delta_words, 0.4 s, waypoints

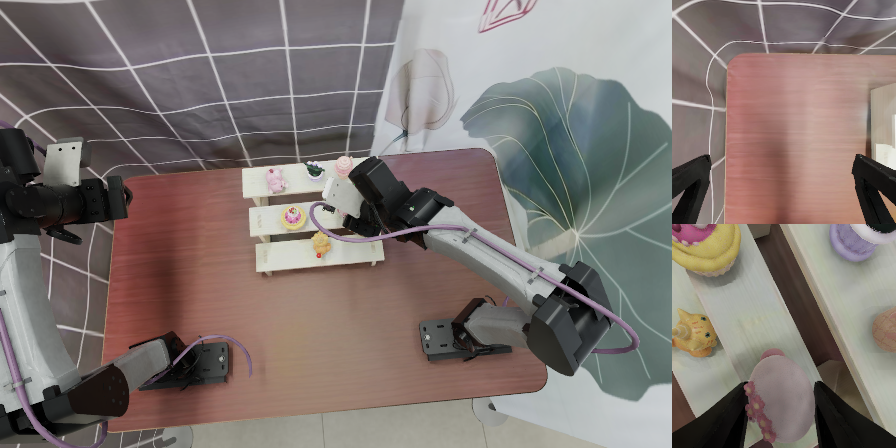R 23 785 301, -41 84 35, 34 -22 91, 40. L -415 632 265, -4 89 45, 99 -1 10, 90. Camera 941, -1 95 32, 100 1 0

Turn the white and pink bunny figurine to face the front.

R left 15 up 2 tipaway 2 ccw 13 tipleft 3 close 7
